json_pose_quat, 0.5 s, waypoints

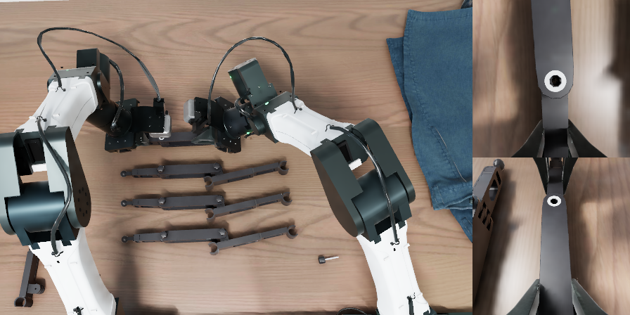R 394 112 30, -2 81 -59, 100 3 0, 19. L 393 224 22, 0 -34 -94, -100 1 0, 13. Camera 30 19 907, 34 1 -94, -2 -100 -2
{"right": {"position": [0.394, 0.112, 0.030], "rotation": [0.327, -0.622, -0.637, -0.316], "gripper": 0.019}, "left": {"position": [0.393, 0.224, 0.022], "rotation": [0.123, 0.692, -0.700, 0.123], "gripper": 0.013}}

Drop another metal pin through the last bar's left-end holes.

{"right": {"position": [0.395, 0.113, 0.030], "gripper": 0.011}, "left": {"position": [0.395, 0.224, 0.027], "gripper": 0.046}}
